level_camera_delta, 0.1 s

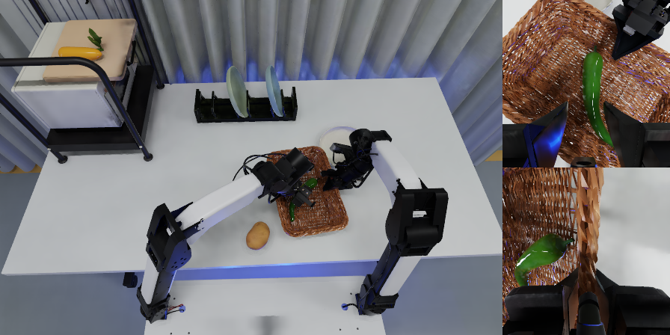R 222 853 429, -48 87 -9, 86 49 14, 9. L 115 801 404, 35 87 34, 70 0 -71, 44. Camera 947, -2 86 51, 100 2 0

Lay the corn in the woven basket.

R505506501500500496491 L469484489500496500501
